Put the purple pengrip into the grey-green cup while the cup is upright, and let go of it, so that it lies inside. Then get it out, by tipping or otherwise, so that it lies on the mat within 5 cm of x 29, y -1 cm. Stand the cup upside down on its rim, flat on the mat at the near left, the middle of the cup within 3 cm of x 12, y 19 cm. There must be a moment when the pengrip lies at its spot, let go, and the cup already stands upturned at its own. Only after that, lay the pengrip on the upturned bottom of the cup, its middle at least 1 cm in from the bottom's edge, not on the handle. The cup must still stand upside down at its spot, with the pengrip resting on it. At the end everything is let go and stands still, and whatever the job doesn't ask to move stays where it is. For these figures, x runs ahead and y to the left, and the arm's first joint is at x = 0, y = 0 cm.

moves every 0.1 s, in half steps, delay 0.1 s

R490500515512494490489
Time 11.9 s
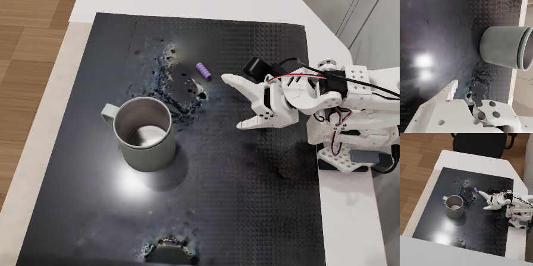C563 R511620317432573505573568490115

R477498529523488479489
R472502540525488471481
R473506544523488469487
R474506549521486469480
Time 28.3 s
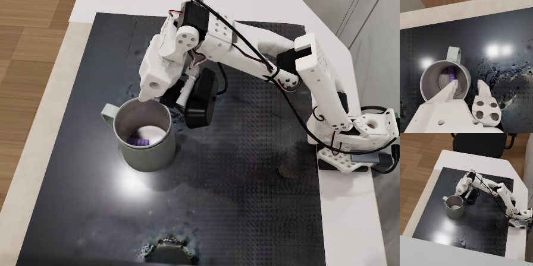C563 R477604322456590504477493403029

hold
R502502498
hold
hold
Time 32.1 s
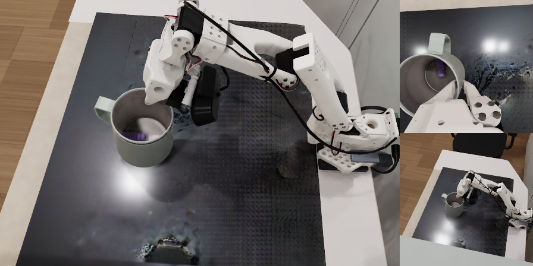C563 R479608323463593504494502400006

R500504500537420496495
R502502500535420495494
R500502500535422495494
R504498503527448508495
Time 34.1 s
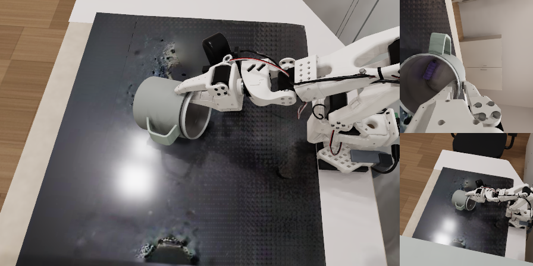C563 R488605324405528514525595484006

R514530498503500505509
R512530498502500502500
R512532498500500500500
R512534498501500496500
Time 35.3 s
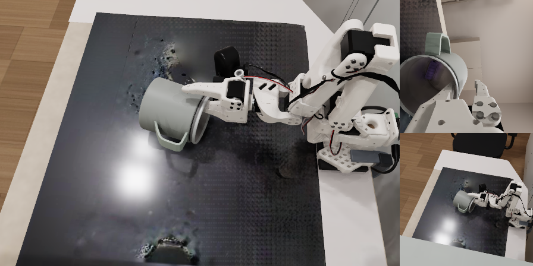C563 R491609323401510514508599488025

R508524499500500488500
R508522499500500488500
R506516499499500492500
R506512499499500494500
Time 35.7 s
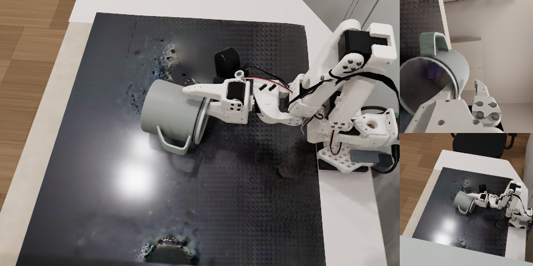C563 R492610323402511514510599488025

R504510499
R502506500
hold
hold
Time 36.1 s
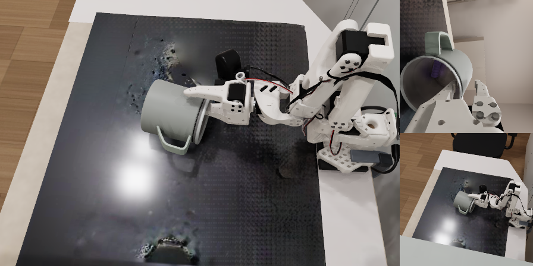C563 R492611323402513514512599488025

hold
R512504498503500482505
R525506496505498466505
R527490496507498469508
R529488496507496467506
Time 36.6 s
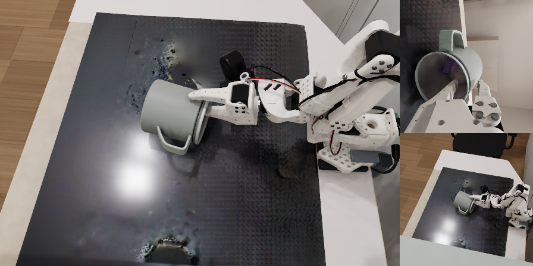C563 R495614323405529514528595489030

R533486495510494463507
R537486494510492459505
R529476494518488464500
R515464494522482473500
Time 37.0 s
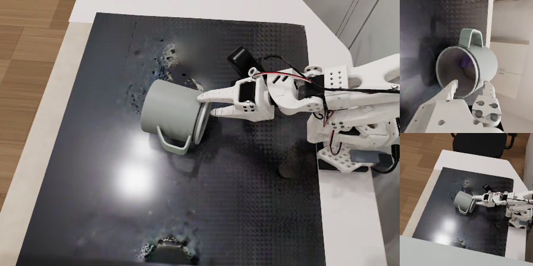C563 R501615322417554512554584497037

R503462494523480483496
R499470492523478483500
R498476490523476481494
R498478490521474479500
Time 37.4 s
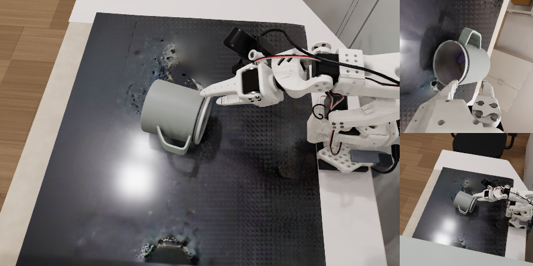C563 R502608321423562511563575519034

R494484489521474479500
R490488484519470479500
R489494482519470479500
R487496482517468480500
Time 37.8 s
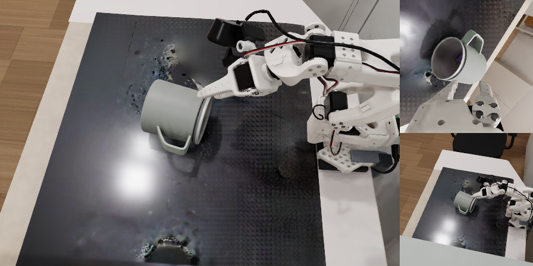C563 R501604320430571509567561542031

R483498481517468480495
R481500479517468480495
R481504477515468480500
R481504477515466480500
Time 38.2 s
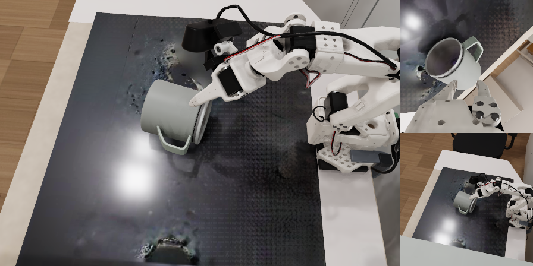C563 R497604317438579504563546563027

R480504475515466480500
R478506472515466482500
R480508473515464482500
R482508473515464482500
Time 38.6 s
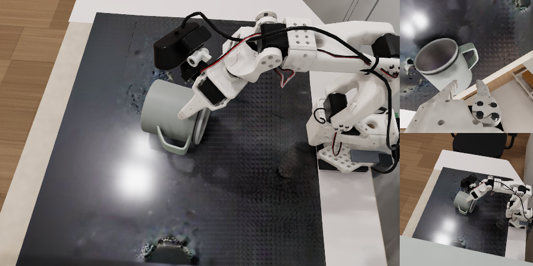C563 R492604313448585500550530581027

R482506473513464482500
R482508471513464480500
R484510471511468481500
R488510474509472483500
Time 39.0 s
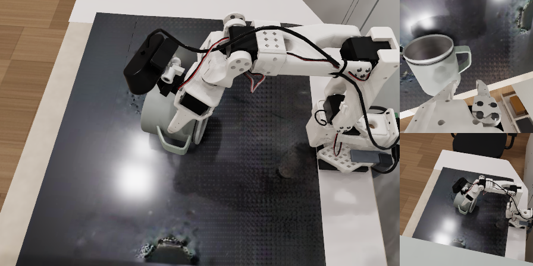C563 R488605309458591498532517593027

R491508480508478487500
R494510485504484486500
R498514486504488484500
R498516488502490484500
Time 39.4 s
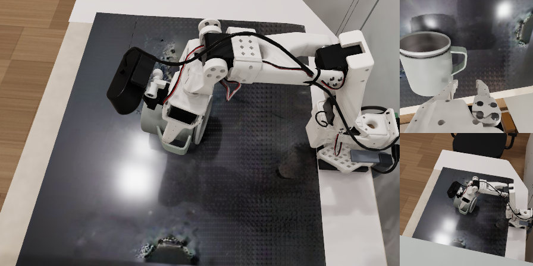C563 R486607306467594497521510597027

R500516488502490484500
R500514490502492486500
R502508490501494492500
R503502492
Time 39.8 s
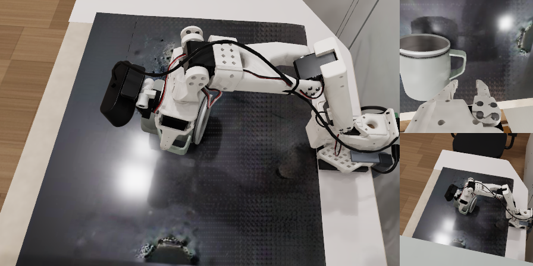C563 R486609305475597497517507598027

R503498492
R503496492
R503498492
R503498494
R503498496
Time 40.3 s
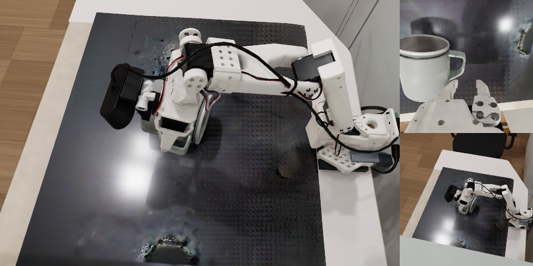C563 R486610305476597497517507598027

hold
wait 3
R500522498501500492500
R502540498502500484500
R502540498502498484500
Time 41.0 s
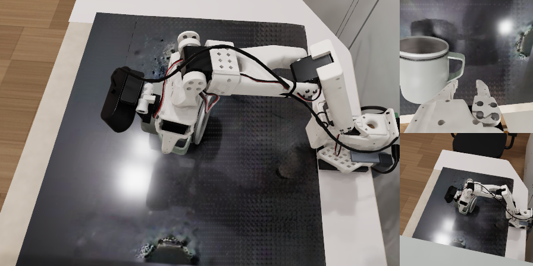C563 R486612304480598498516506599027

R500532500502500488500
R498528500501500492500
R498526500501500492500
R498516500
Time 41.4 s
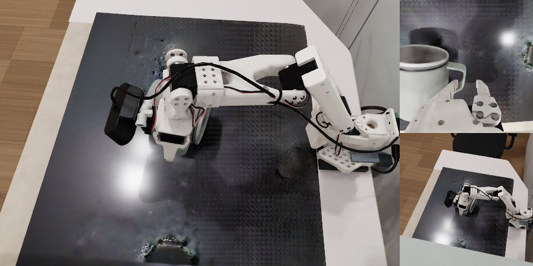C563 R487618304489599499516503599027

R498514500501500496500
R498514500
R498516500501500496500
R498516500501500496500
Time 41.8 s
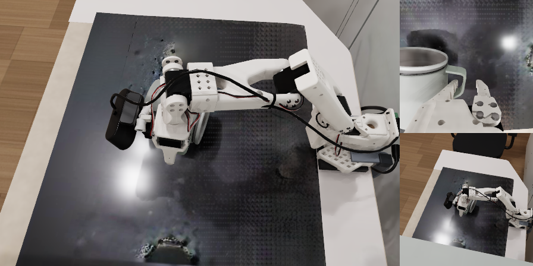C563 R487621304493600499516502599027

R498516500501500496500
R496510499500500498473
R496504499500500500473
R498502500500500500484
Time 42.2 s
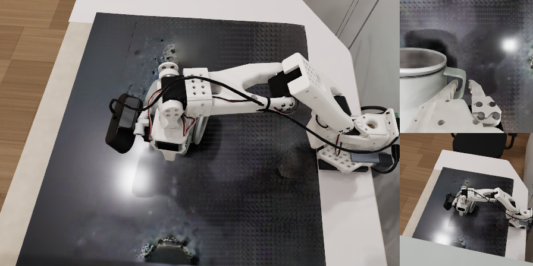C563 R487623304495600499516501599011

R497500504500502500495
R497498504
hold
hold
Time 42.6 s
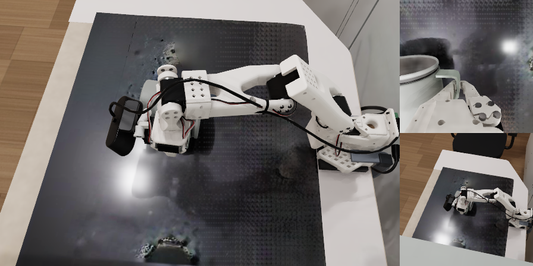C563 R487624304496600499515501599004

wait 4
R496476499498498516496
R494452497497496534496
R484448496496490542496
R471450493497484548496
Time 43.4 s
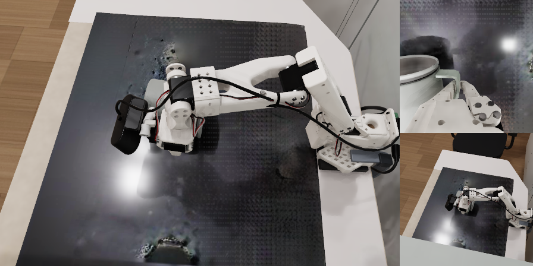C563 R488622304490600499514503599004

R463458492499480548496
R467466493502478543496
R467468493503478545496
R467468491503480547496
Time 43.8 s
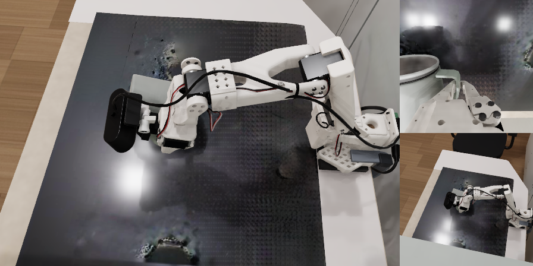C563 R483619303467594496499504600004

R473470492501484549496
R477468490500486551496
R485470492498490550496
R489470494496494554496
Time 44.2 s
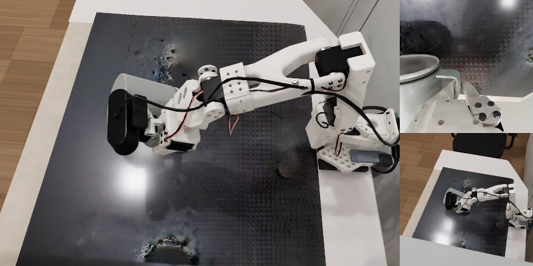C563 R480620303445584493490502599004

R495472495496496554496
R497472495496496554496
R501474496494498554496
R503476496494498552496
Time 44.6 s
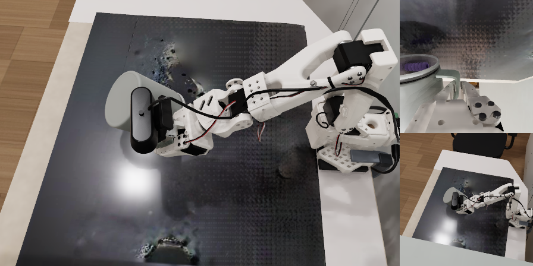C563 R480620303424564490488501599004

R507480497494498552496
R509480497494498552496
R512490498496498550496
R516498498495498546496
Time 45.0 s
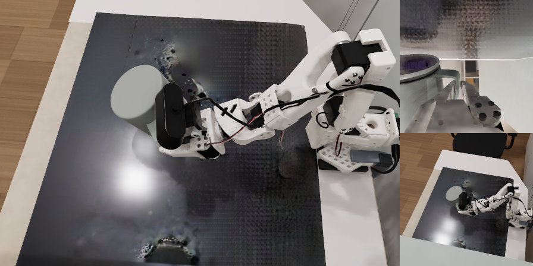C563 R482619303408537488488501599004

R514500498495498544496
R516500498497498544496
R510492498498498528496
R504486499500498512496
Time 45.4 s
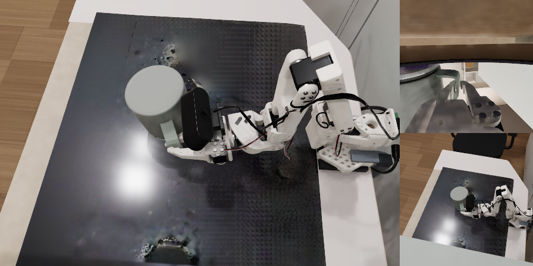C563 R485620303402515487487501599004

R497454495500498512496
R497432495500498514496
R505428468500486516496
R517440440500474512496
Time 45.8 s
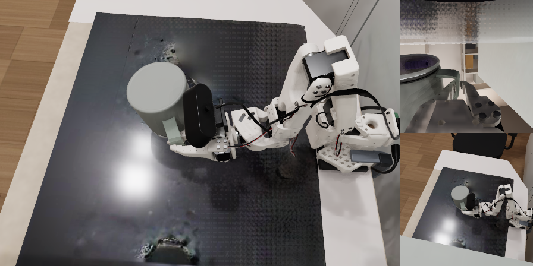C563 R486617303402516486486501599004

R514460450500478510496
R518468450498478512496
R527476441501472508496
R529478440501472508496
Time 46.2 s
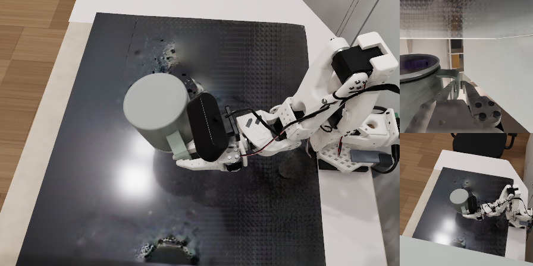C563 R490613293406517472472502596004

R533476440498470510496
R540478439499468508496
R534480447499472508496
R538480449499472508496
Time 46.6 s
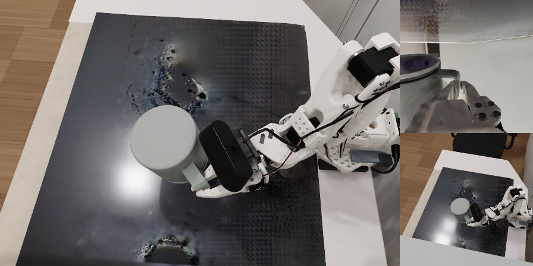C563 R498614282414520454453502589004

R547482446499468508496
R541482454499472508496
R543480456497472508496
R552482453497468506496
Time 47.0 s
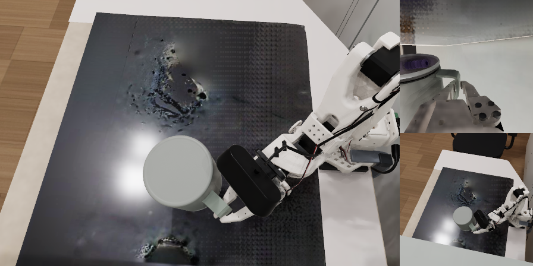C563 R506614274424523440438501579004

R545482460497472508496
R548482465497472508496
R558484462497468508496
R548482467495472507496
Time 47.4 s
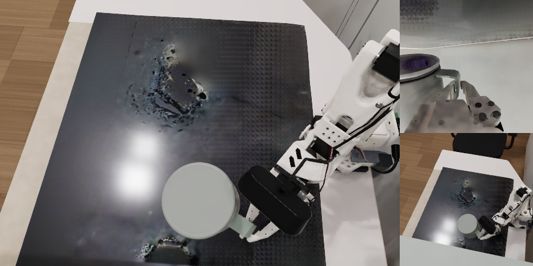C563 R516615267437527427424502566004

R545482472495474507496
R548486475497474508496
R551488473495472507496
R529484482493482507496
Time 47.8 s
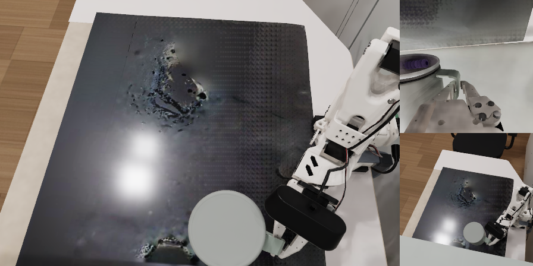C563 R526616263452530418414501551004

R522486487493486507496
R522486487493486509496
R526486486493484509496
R522486487493488507496
